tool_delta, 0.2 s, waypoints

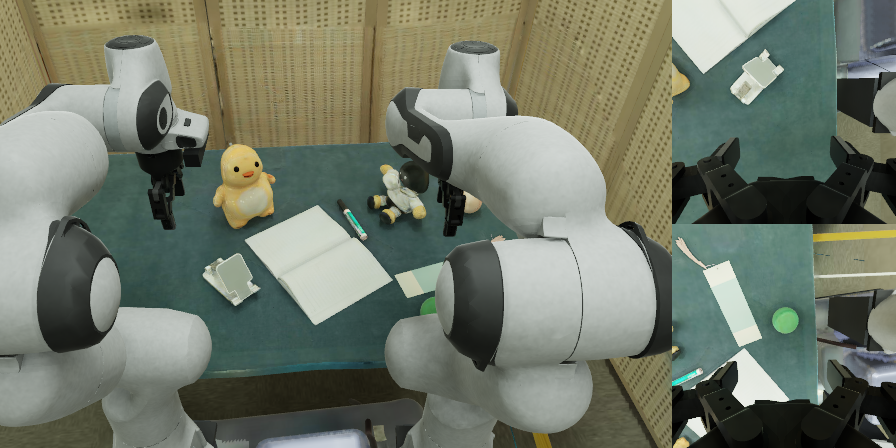R 205 781 816, 0 100 -4, 0 -4 -100, 85. L -289 778 827, 3 100 -2, 0 -2 -100, 85. Camera 1077, 1 70 71, 100 -1 0

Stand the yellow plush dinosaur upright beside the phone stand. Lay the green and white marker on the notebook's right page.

R496492505500500504460 L502493501500501504500
